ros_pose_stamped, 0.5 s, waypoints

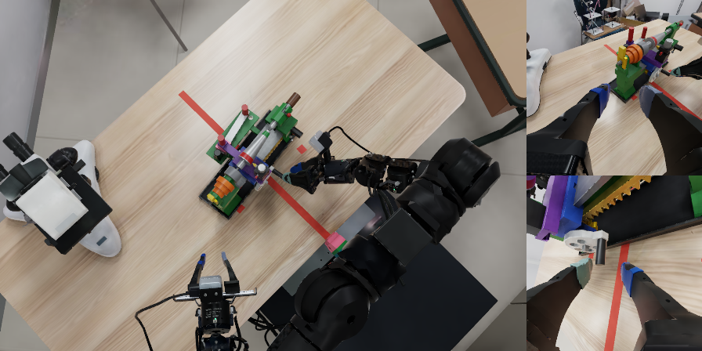R 256 -29 65, 66 59 -46, 17 -71 -68, 33. L 219 237 218, 75 -61 -25, -64 -77 0, 33. Camera 67 239 1402, 17 -16 -97, -69 -72 0
right_pose: {position: {x: 0.2557, y: -0.0286, z: 0.0649}, orientation: {x: -0.852, y: 0.061, z: -0.362, w: 0.374}}
right_gripper: {position: 0.0333}
left_pose: {position: {x: 0.2186, y: 0.2374, z: 0.2177}, orientation: {x: 0.744, y: -0.268, z: 0.576, w: 0.205}}
left_gripper: {position: 0.0334}

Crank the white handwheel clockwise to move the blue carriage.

right_pose: {position: {x: 0.2496, y: -0.0331, z: 0.0710}, orientation: {x: -0.850, y: 0.062, z: -0.361, w: 0.379}}
right_gripper: {position: 0.0338}
left_pose: {position: {x: 0.2186, y: 0.2373, z: 0.2177}, orientation: {x: 0.744, y: -0.268, z: 0.576, w: 0.205}}
